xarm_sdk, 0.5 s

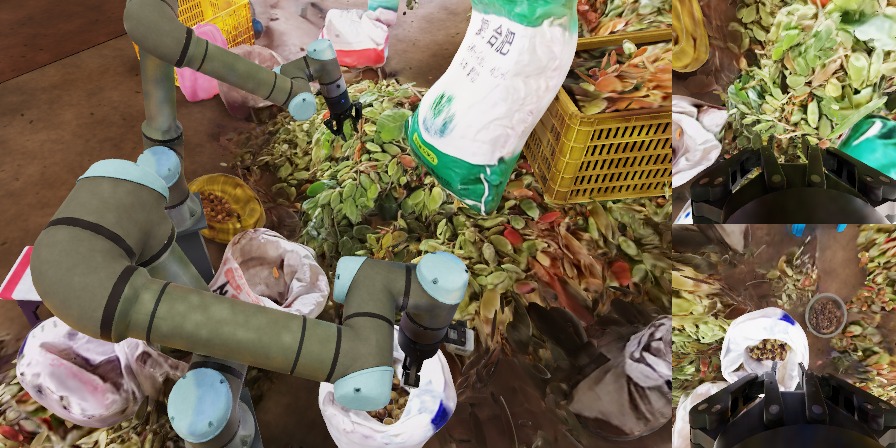R 390 -437 532, -7 -8 -99, -55 -83 10, 35. L 604 373 465, 29 -14 -95, 94 23 26, 48. Camera 135 -687 1368, 24 60 -76, 93 -36 1
right.set_servo_cartesian([390.4, -437.4, 532.1, 174.0, 0.9, -33.8])
right.set_gripper_position(337)
left.set_servo_cartesian([604.4, 372.9, 464.7, 164.9, 11.3, 100.6])
left.set_gripper_position(462)

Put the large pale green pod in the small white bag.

right.set_servo_cartesian([390.4, -437.4, 532.1, 174.0, 0.9, -33.7])
right.set_gripper_position(331)
left.set_servo_cartesian([693.1, 414.0, 395.7, 165.0, 11.3, 100.6])
left.set_gripper_position(458)
